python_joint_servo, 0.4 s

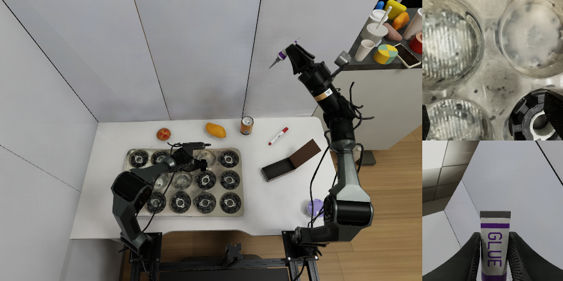R joints -7 85 -93 -58 -50 109, 409 -197 656, 62 60 50, 78 -42 -45, 24. L joints -34 106 -60 16 35 -44, 327 132 74, 25 -2 -97, -3 -100 1, 99. Camera -111 17 1082, 50 2 -87, -1 -100 -3
right.servo_j([-0.113, 1.492, -1.617, -1.014, -0.867, 1.894])
right.gripper.move(0.024)
left.servo_j([-0.597, 1.848, -1.042, 0.273, 0.613, -0.770])
left.gripper.move(0.099)

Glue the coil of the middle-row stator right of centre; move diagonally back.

right.gripper.move(0.010)
left.servo_j([-0.770, 1.829, -1.034, 0.324, 0.668, -0.981])
left.gripper.move(0.100)
